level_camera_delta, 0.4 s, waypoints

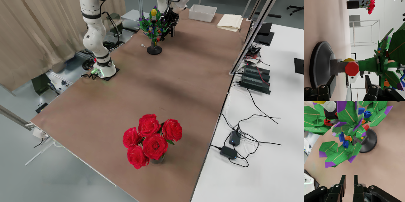R 80 537 1122, -39 86 32, 92 39 5, 19. L 60 772 1408, -49 0 -87, -4 -100 2, 56. Camera 866, -2 80 60, 100 3 0

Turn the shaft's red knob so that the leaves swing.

R500500500500500500501 L484499468503504507501
